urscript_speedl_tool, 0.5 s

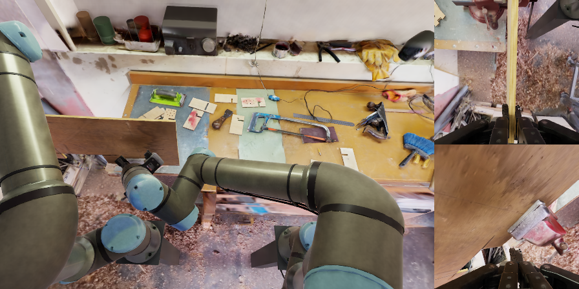R -282 706 322, -45 72 53, 58 68 -44, 1. L -586 546 415, -6 100 0, 1 0 -100, 8. Camera 963, 2 86 51, 100 -3 0

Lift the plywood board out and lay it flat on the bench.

speedl(in_tool([0.107, -0.106, -0.208, -0.93, 0.20, 1.05]), a=5) # right
rq_move(255) # right
speedl(in_tool([0.000, 0.000, 0.000, 0.00, 0.00, 0.00]), a=5) # left
rq_move(255) # left
